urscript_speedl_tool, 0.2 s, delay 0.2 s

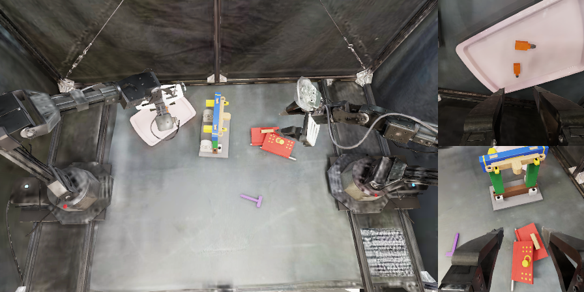R 188 667 328, -74 64 22, 29 1 96, 50. L -187 782 451, -6 97 24, -95 1 -31, 38. Camera 869, 1 94 35, 100 -1 0

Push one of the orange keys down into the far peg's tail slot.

speedl(in_tool([0.000, 0.000, 0.000, 0.00, 0.00, 0.00]), a=5) # right
rq_move(48) # right
speedl(in_tool([0.000, 0.000, 0.000, 0.00, 0.00, 0.00]), a=5) # left
rq_move(99) # left
